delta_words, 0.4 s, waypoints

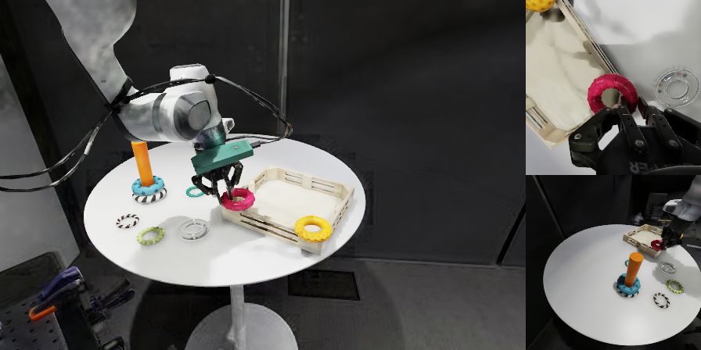R -101 438 667, 16 98 6, -91 18 -38, 26. Camera 520, 0 48 88, 100 0 0

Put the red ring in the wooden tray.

R left 2 down 2 away 1 cw 1 close 26
